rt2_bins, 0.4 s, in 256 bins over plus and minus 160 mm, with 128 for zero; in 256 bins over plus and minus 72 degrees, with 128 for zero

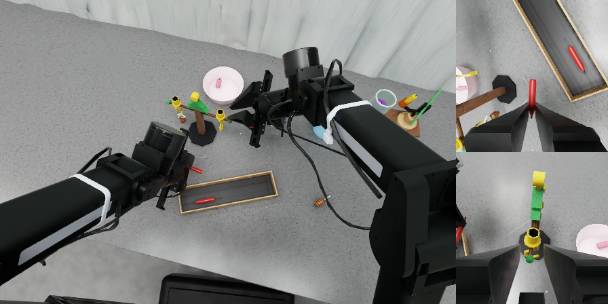R 451 26 168, 10 77 -64, 99 -11 1, 25. L 333 118 104, 40 -20 -89, -86 25 -44, 8. Camera 133 12 743, 36 2 -93, 11 -99 2

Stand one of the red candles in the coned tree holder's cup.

0 128 128 128 128 128 128 175 182 148 174 185 87 74 255
